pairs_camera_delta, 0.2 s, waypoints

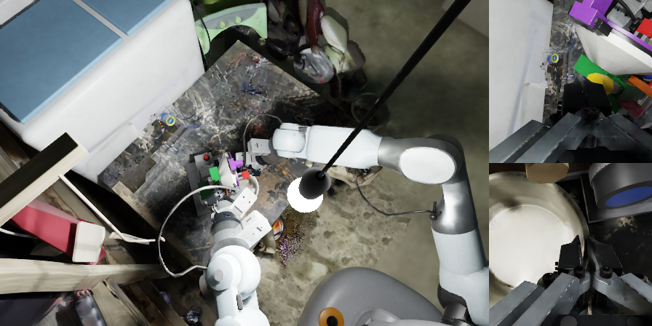R -18 35 1102, -50 34 80, -12 -94 32, 6. L -68 50 797, -17 -50 85, 61 62 49, 0. Camera 1099, 0 -33 -94

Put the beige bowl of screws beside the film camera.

R: position x=+1 y=+2 z=+3 rotation rx=-0.1 ry=+0.4 rz=-0.3 grip=+16 | L: position x=+0 y=+0 z=+0 rotation rx=+0.0 ry=+0.1 rz=-0.1
